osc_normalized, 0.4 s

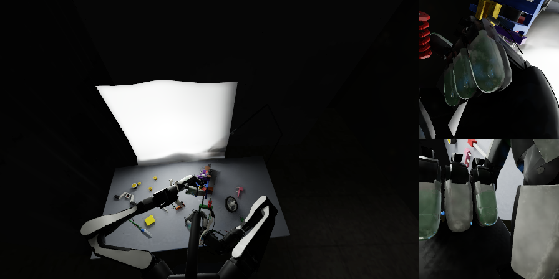R 245 3 151, 54 -7 -84, -16 -99 -2, 9, tips 44 87 62, 47 56 69, 19 76 -1, 32 72 -13, 47 73 -29. L 322 -26 298, -17 -99 -1, 86 -14 -49, 17, tips 15 -92 65, 20 -52 70, 9 -76 -4, 27 -74 -14, 44 -77 -30. Camera -43 -41 1200, 63 -2 -78, -2 -100 1

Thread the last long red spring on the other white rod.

[0.000, 0.000, 0.000, 0.000, 0.000, 0.000, 1.00, 0.000, 0.000, 0.000, 0.000, 0.000, 0.000, 0.000, 0.000, 0.000, 0.000, 0.000, 0.000, 0.000, 0.000, 0.000, -0.025, 0.005, -0.051, 0.000, 0.000, 0.000, 1.00, 0.000, 0.000, 0.000, 0.000, 0.000, 0.000, 0.000, 0.000, 0.000, 0.000, 0.000, 0.000, 0.000, 0.000, 0.000]
